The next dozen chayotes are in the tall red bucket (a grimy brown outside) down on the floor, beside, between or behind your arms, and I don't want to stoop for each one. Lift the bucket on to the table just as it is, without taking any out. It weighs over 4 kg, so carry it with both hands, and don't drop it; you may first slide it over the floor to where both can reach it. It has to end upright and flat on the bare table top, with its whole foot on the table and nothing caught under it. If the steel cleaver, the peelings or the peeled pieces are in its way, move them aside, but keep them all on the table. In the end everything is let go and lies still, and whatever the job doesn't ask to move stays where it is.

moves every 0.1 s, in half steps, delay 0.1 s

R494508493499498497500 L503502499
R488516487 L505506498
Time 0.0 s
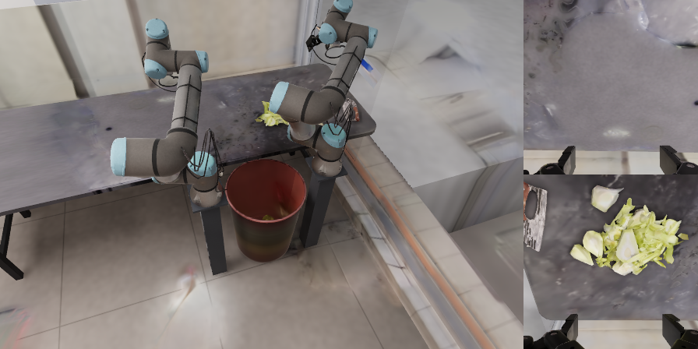C549 R572710634484588545405499468087 L400711577487587547405502470087

R470538466494494493500 L512512496498502499500
R456558450492492488500 L519520495496504500500
R435588422488486482500 L530530491494506500500
R418612400485482479500 L538538487492508499500
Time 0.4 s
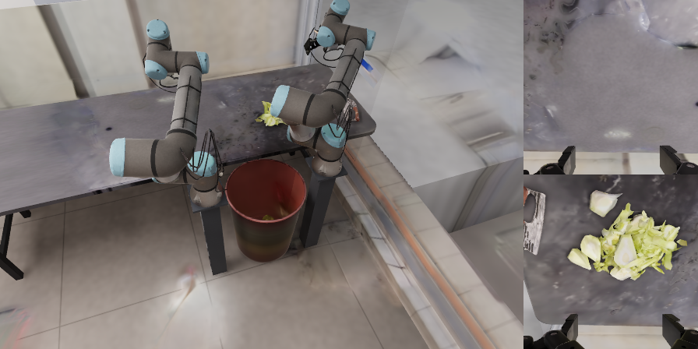C549 R568715630485589543406501466087 L402712576487588547404502471087

R406632380484476476500 L543544485490510498500
R400644369485474474500 L547548485489510500500
R399652360485470474500 L548552483489512500500
R401656356485468474500 L550552484489512500500
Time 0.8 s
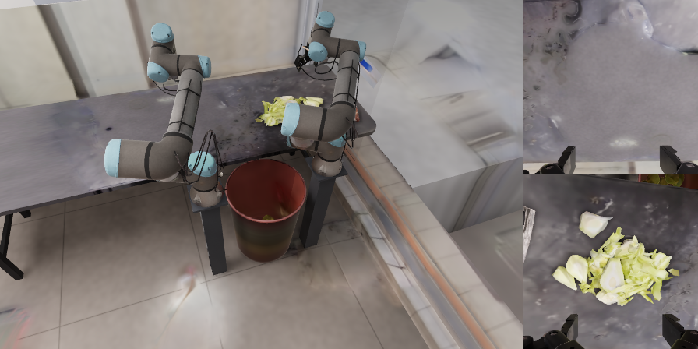C549 R556731615491593535410508456087 L407718575489589543403501474087

R404660353486468477490 L551554482489512500490
R406662349486466477490 L551554482489512500490
R410662349487466479484 L551554482489512500484
R411662347487464479484 L551554482489512500484
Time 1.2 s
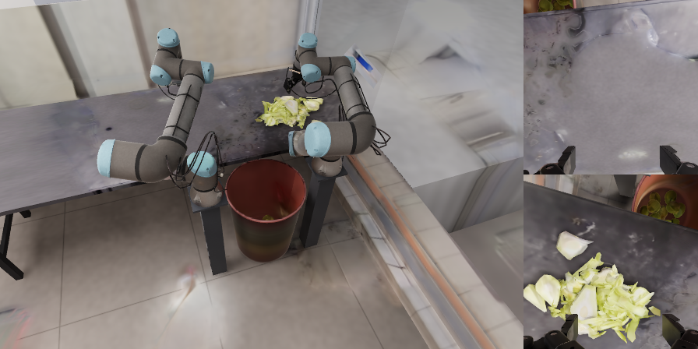C549 R544751597496596528418513444079 L413724572492591540402500479079

R416662345486464481487 L552554482489512500486
R420662342488462482488 L552554482489512500488
R423662339488462482491 L552554482489512500491
R426662336488462482493 L551554480487512499492
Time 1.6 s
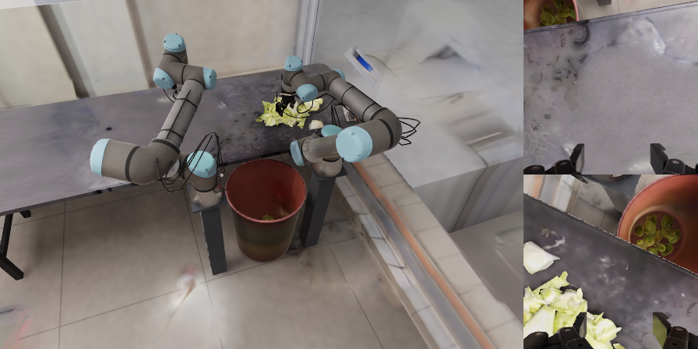C549 R533770579499598522429515431066 L420731570494593536401499484067

R432660332488462482500 L551554480487512499500
R436658329488462482500 L551554480487512499500
R441658327489462485500 L553556481489512500500
R444656324489462485500 L553556481489512500500
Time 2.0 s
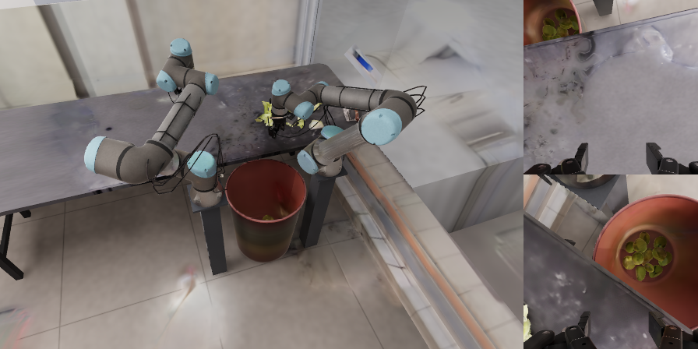C549 R524789559503599517442515420064 L426737568496595532401499489064

R449658324490462487500 L554556479489512500500
R453658323490462487500 L554556479489512500500
R458660323491462490500 L554554479489512500500
R461664324490462492500 L554554479489512500500
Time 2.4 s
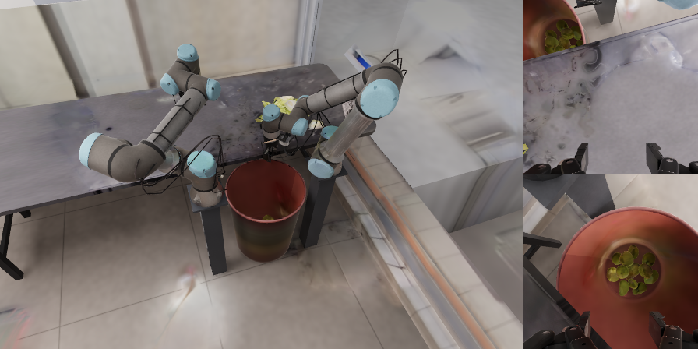C549 R517808538506599513457515411064 L432744566497596528400499495064

R468666325491462494500 L554554479489512500500
R471670328493464497500 L554554479489512500500
R474672332492464499500 L554554479489512500500
R475674334493464501500 L552554478489512500500
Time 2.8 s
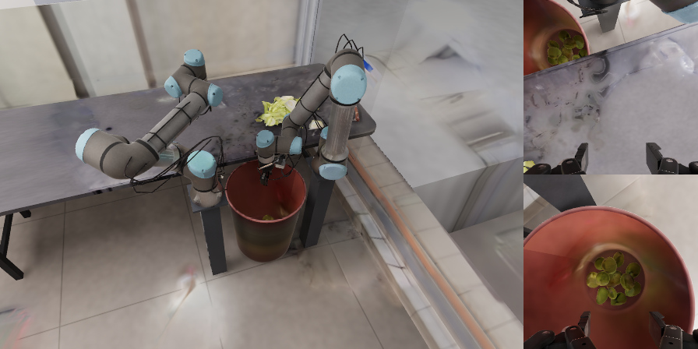C549 R513828518507599511472512405064 L439750564498597523400499500064

R478668346492466503500 L550550479489510500500
R482660359493470506500 L545546479491510501500
R488642381495474507500 L539538484491508501500
R491624401495478507500 L534532486494508500500
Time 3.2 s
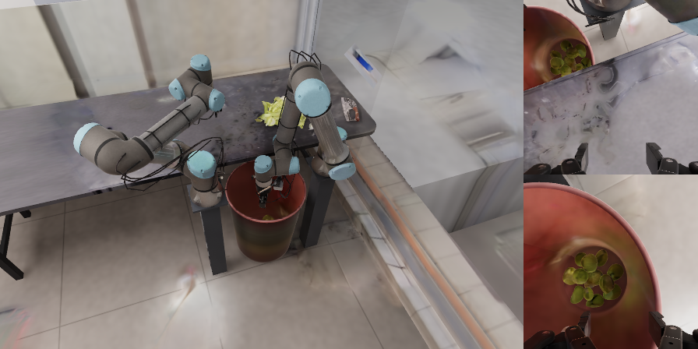C549 R510848500504600509485509402064 L445756561499598519400498504064

R493594426498484506500 L526524489496506500500
R496572446498488504500 L518518492
R498546467498492504500 L513512495
R499526480 L508508497
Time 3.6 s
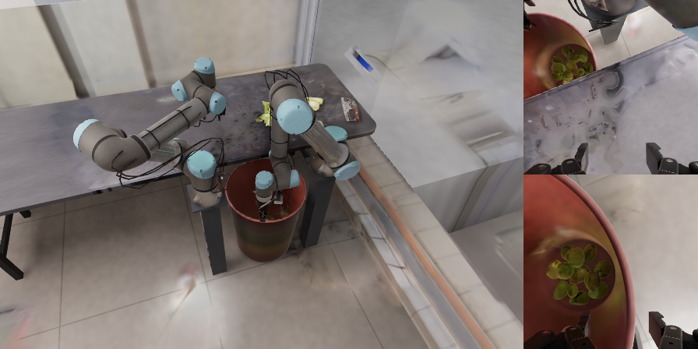C549 R509859491501600508492508401064 L447759560499598518400498506064

R500514489 L505504498
R500506496
R499504497
hold
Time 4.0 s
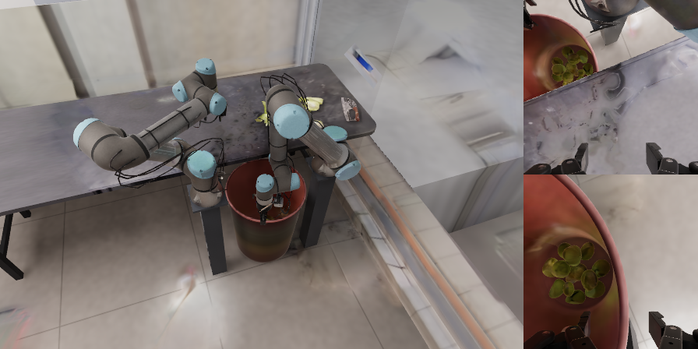C549 R509861490500600507493507401064 L448759560499598517400498507064

hold
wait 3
R500508500
R501520498
R501540498
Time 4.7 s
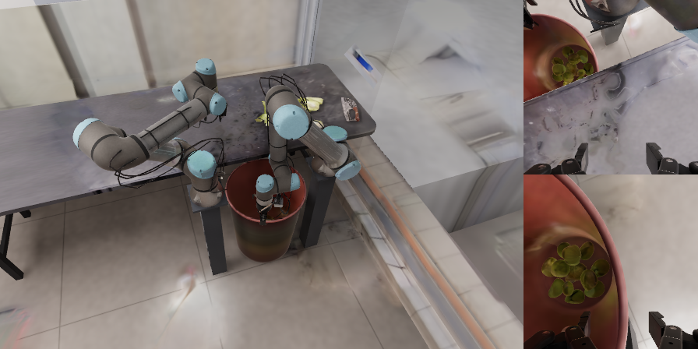C549 R509861490500600507493507401064 L448759560500598517400498507064

R502558501
R502566501501502498485
R501568503500502500485
R501556503500502500466
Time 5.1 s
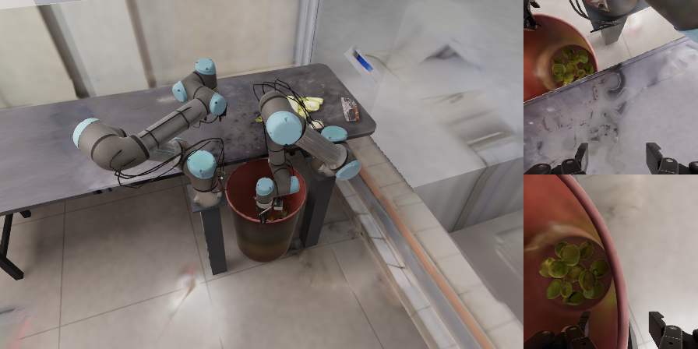C549 R509868490500600507493507401064 L448759560500598517400498507064

R500546504500500500466
R501528503500500500460
R499516502500500500460
R499506502500500500466
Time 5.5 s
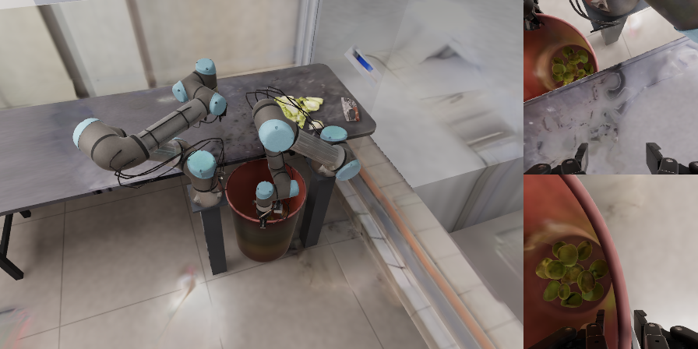C549 R509873490500600507493507401030 L448759560500598517400498507064

R499502502500500500470
R499500502500500500485
R500500500500500500490
R500500500500500500492
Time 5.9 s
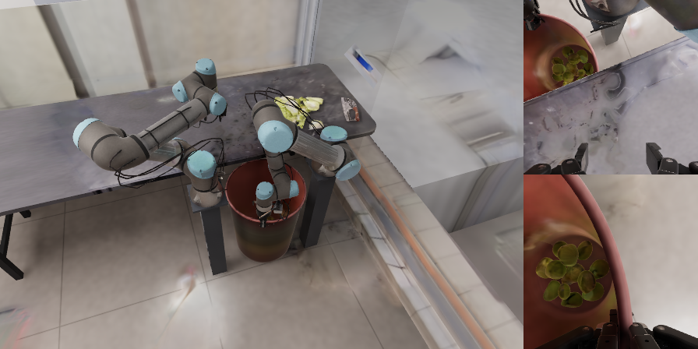C549 R509874490500600508493508401008 L448759560500598517400498507064

R500500500500500500492
R500500500500502500492
hold
R500496496498500499492
R502490490
R504482480494500500492
R504474469491500501492
R501474461493500501492
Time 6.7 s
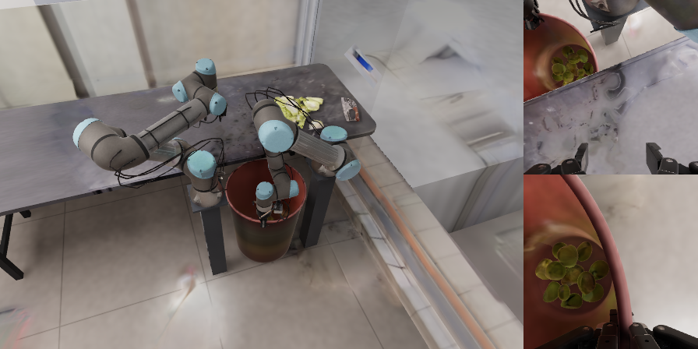C549 R510873489501600506493506400008 L448759560500598517400498507064

R501480455
R503486451497498501492
R503492450
R504492441
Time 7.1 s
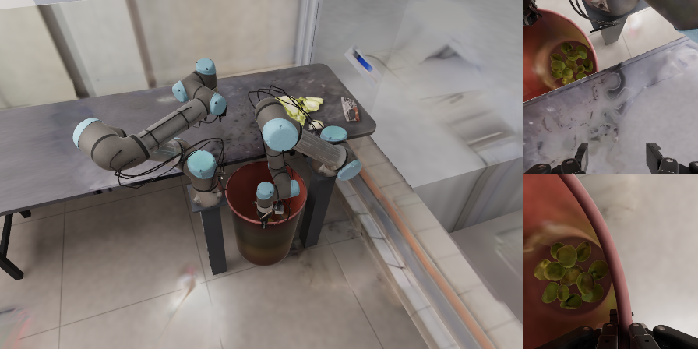C549 R510871486501600504493504400008 L448759560500598517400498507064

R507492429499496502492
R505490429
R507490419
R502490436
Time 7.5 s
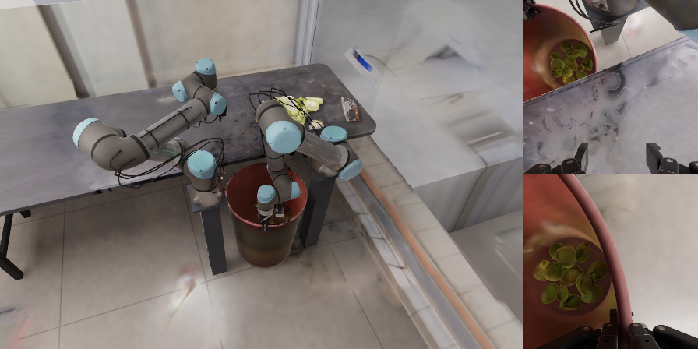C549 R512871479501600504495505400008 L448759560500598517400498507064

R504492448499498502492
R506494453
R507494451499496502492
R508494449
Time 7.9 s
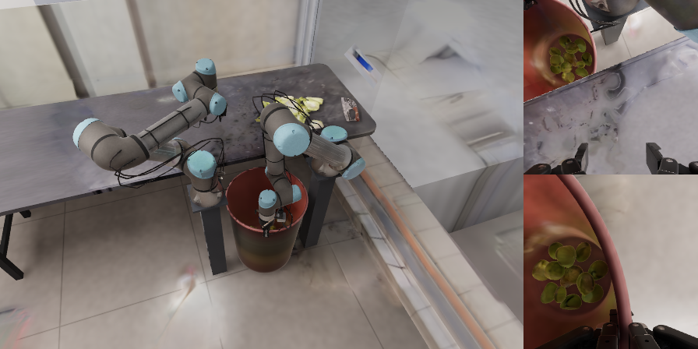C549 R513871473501600504495504400008 L448759560500598517400498507064

R508494449
R508494447499496502492
R509494445
R514494434499494502492
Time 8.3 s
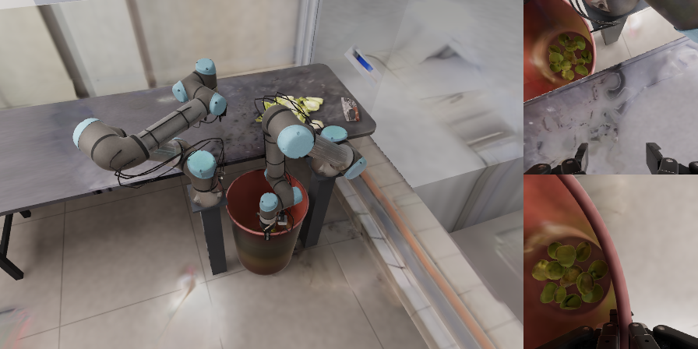C549 R514871468501600505497505400008 L448759560500598517400498507064

R508494447
R509494452
R510494454
R513494451497496501492
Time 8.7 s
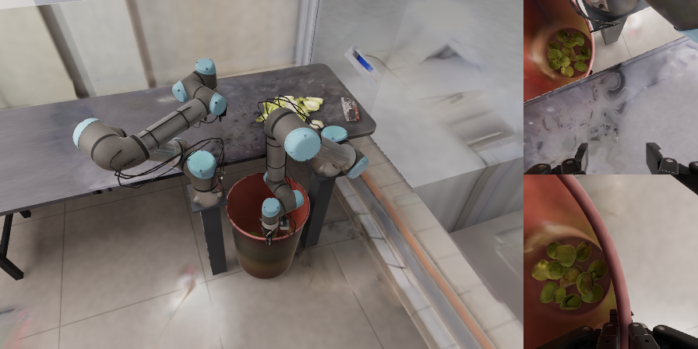C549 R516871462501600505499505400008 L448759560500598517400498507064

R514494450
R515494448497496501492
R514494450499494502492
R514494450
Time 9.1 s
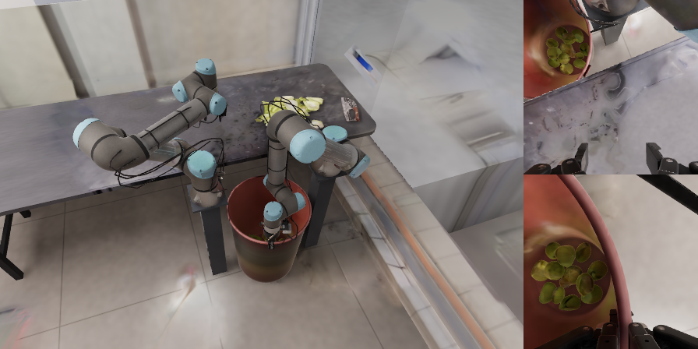C549 R518871456501600504501504400008 L448759560500598517400498507064

R514494450
R510494459
R510494459499496502492
R512494460
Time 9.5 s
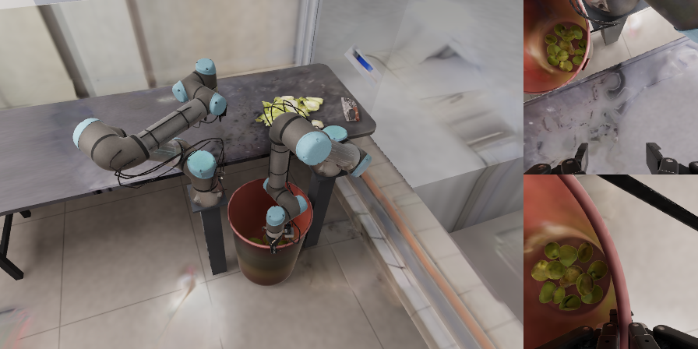C549 R520871451500600505503505400008 L448759560500598517400498507064

R514494456497494501492
R517494453497494501492
R520494452497494501492
R520496452497494501492
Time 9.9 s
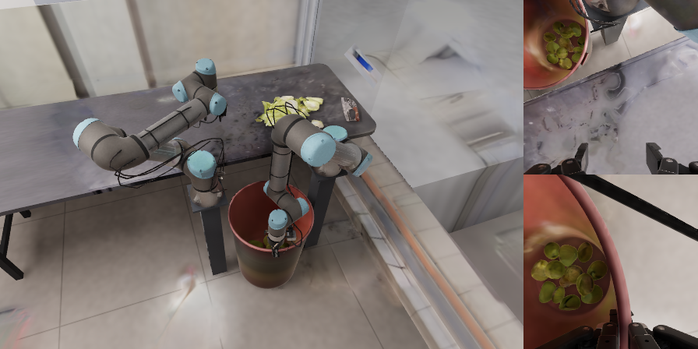C549 R523871447500600504505504400008 L448759560500598517400498507064

R520496452500494500492
R520496450
R517496457
R526494448500494500492
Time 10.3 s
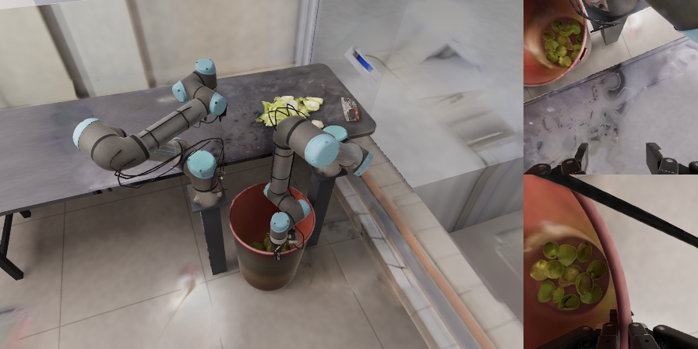C549 R525871443500600505507505400008 L448759560500598517400498507064

R524494447497494501492
R529492445497492501492
R529492445497492501492
R528494447499492502492
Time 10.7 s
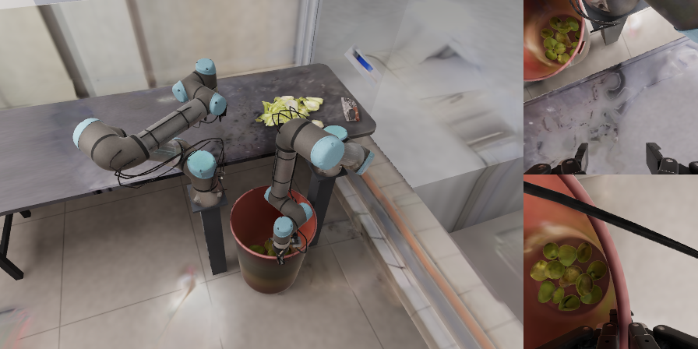C549 R528871438500600504510504401008 L448759560500598517400498507064

R527494450499494502492
R526494452499494502492
R526496452499494502492
R520496463
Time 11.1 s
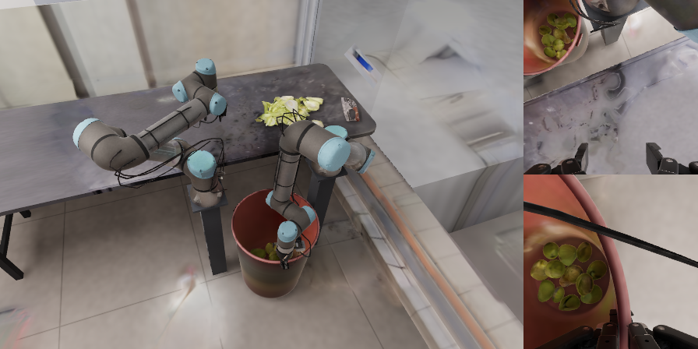C549 R532871432500600505513504401008 L448759560500598517400498507064

R521496463497494501492
R523496464498494499492
R526496463498494499492
R529496460498494499492
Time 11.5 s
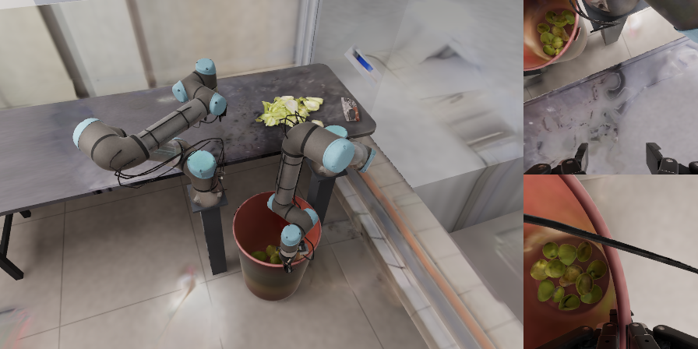C549 R535871428500600504516504401008 L448759560500598517400498507064

R531496461499492502492
R532496459499492502492
R532496459499492502492
R530496458499492502492
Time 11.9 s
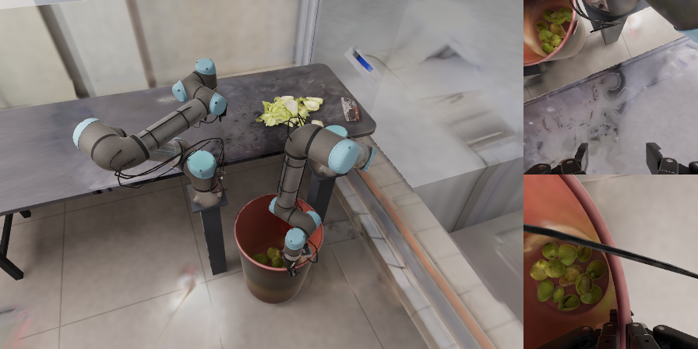C549 R539871424500600504519504402008 L448759560500598517400498507064

R524496467
R524496467
R526496467498494499492
R531496467498494499492
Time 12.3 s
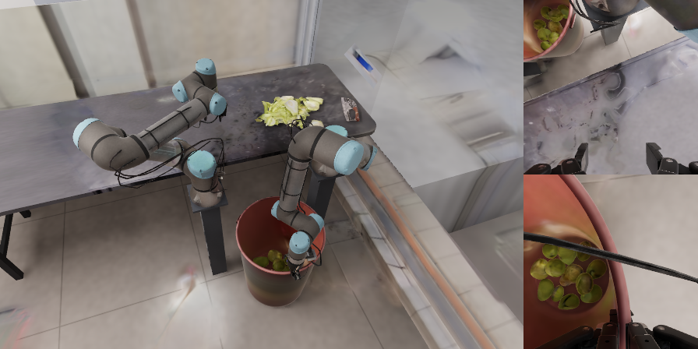C549 R542871420499600505521505402008 L448759560500598517400498507064

R534496464498492499492
R537498463498492499492
R537498463498492499492
R537498463498492499492
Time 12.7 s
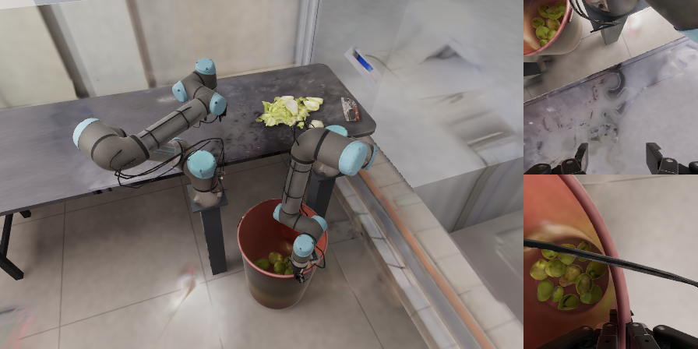C549 R546871417499600504525504403008 L448759560500598517400498507064

R538498464500492500492
R531498472
R532498474500494500492
R532498474500494500491
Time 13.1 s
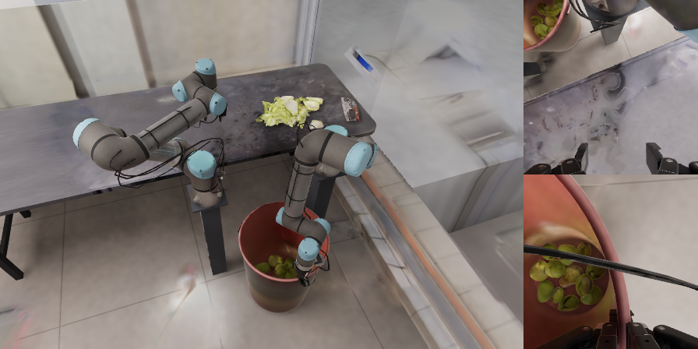C549 R550870413499600504528504404009 L448759560500598517400498507064

R535498473498492499491
R537498472498492499491
R540498471498492499491
R543498470498492499491
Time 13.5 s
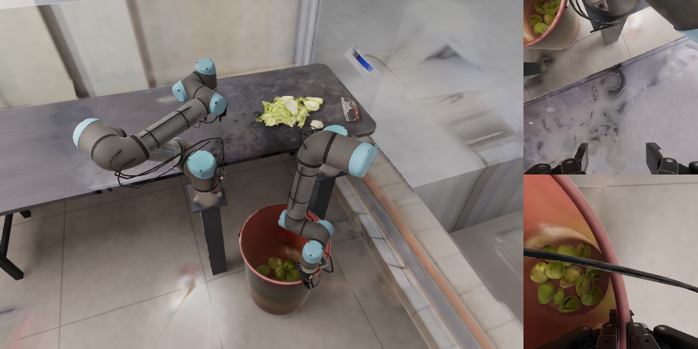C549 R554870410499600504531504405009 L448759560500598517400498507064

R543498470498492499491
R544498471500492500490
R533498477500494500490
R535498478500494500490
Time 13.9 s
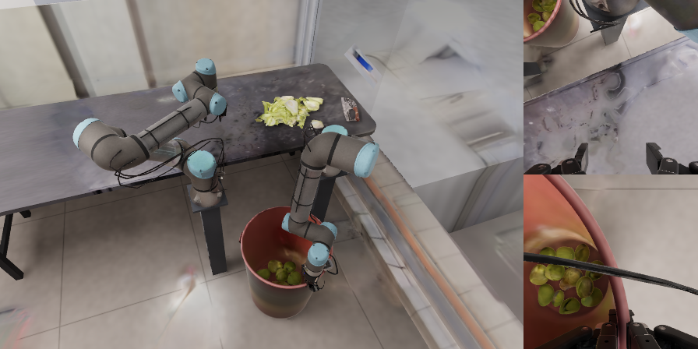C549 R559870407499600504534504406010 L448759560500598517400498507064

R534498479500492500490
R539500479500492500490
R541500478498492499490
R544500477498492499490
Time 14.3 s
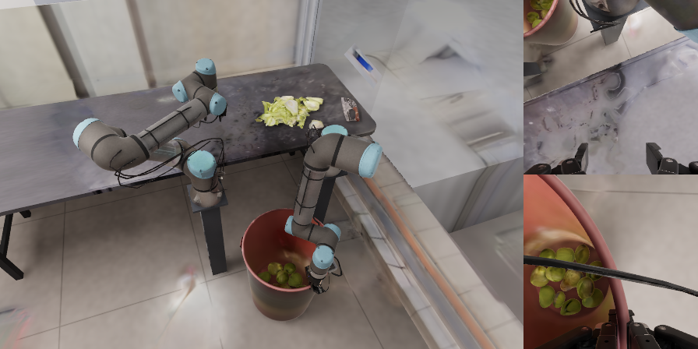C549 R563870405498600504537505407010 L448759560500598517400498507064

R547500476498492499490
R548500477498490499490
R548500477500490500490
R537500483500492500490
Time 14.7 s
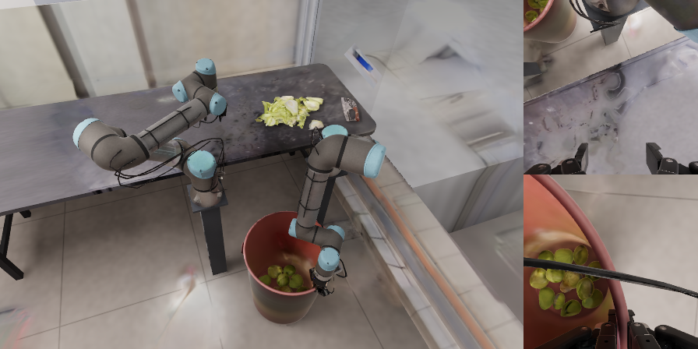C549 R568870402498600504541504409011 L448759560500598517400498507064

R536500485500492500490
R538500485500492500490
R543500485500492500490
R555500481501490498490
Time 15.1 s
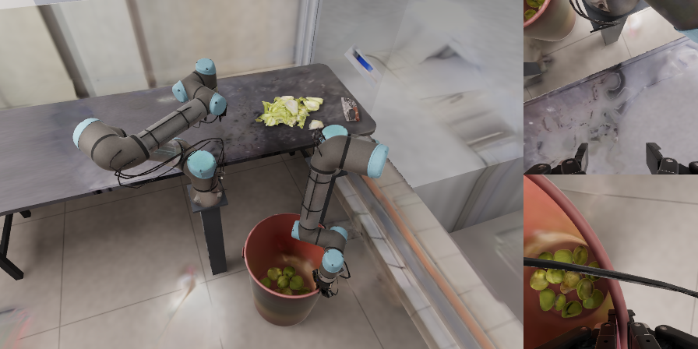C549 R571870401498600504544504410011 L448759560500598517400498507064

R556500480499490497490
R555500481499490497490
R552500482499490497490
R552500482500490500490
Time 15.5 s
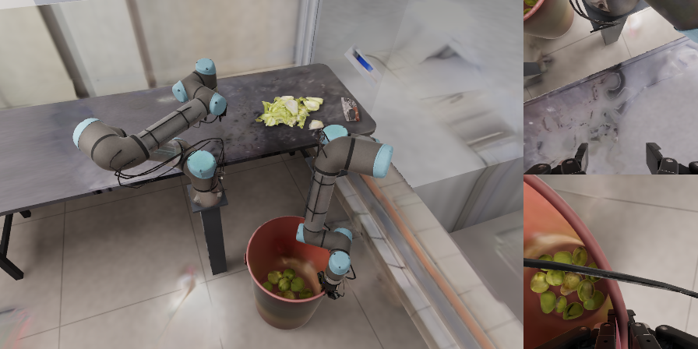C549 R578870398498600503548504412012 L448759560500598517400498507064

R540500486500492500490
R541500489500492500490
R541500491500492500490
R545500490501492498490
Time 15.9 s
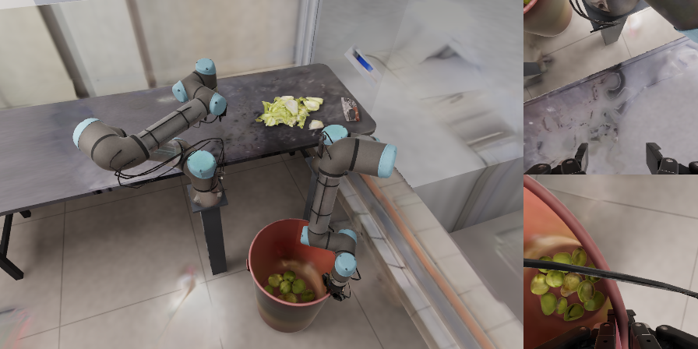C549 R582870397497600503551504414013 L448759560500598517400498507064

R548500489501492498490
R551500491501490498490
R558500489501488498490
R561500488499488497490
